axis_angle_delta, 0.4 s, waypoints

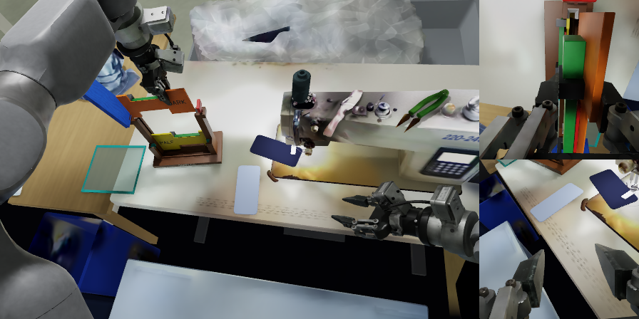R 383 -95 157, 34 73 -59, 84 -52 -16, 51. L 621 314 266, 1 0 -100, -100 -9 -1, 25. Camera 154 -2 870, 44 18 -88, 8 -98 -16

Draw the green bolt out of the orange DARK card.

right position: 1.0 1.4 -0.2; rotation: 0.58 0.81 -0.09 11.8; gripper: 5.0
left position: -6.3 -1.7 -0.5; rotation: 0.01 -0.20 -0.98 2.3; gripper: 0.0
